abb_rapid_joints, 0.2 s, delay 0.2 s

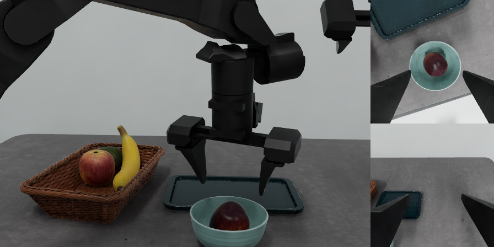R joints 1 70 77 -46 -1 1, 350 -297 303, 77 3 -63, 2 -100 -2, 86. L joints -61 124 113 -74 -6 -38, 231 -72 109, 14 -3 -99, -38 -93 -2, 86. Camera -323 -33 332, 97 6 -23, 6 -100 0
T_ROB_R: MoveAbsJ [1.2,69.7,76.9,-46.4,-1.0,0.7], vmax, fine, tool0;
T_ROB_R: g_MoveTo 86.0;
T_ROB_L: MoveAbsJ [-60.6,124.1,113.2,-73.5,-6.1,-38.2], vmax, fine, tool0;
T_ROB_L: g_MoveTo 86.0;

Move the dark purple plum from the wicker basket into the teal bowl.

T_ROB_L: MoveAbsJ [-60.5,125.3,120.6,-79.8,-5.8,-38.2], vmax, fine, tool0;
T_ROB_L: g_MoveTo 85.3;
